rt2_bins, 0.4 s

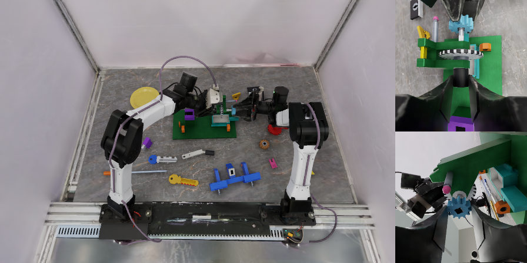R 417 -127 103, 20 98 -7, -30 -1 -95, 40. L 408 -25 112, 16 -81 -57, -98 -5 -21, 24. Camera -160 0 962, 48 4 -88, 2 -100 -3

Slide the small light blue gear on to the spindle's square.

0 129 128 128 128 128 129 255 128 128 128 128 128 128 213
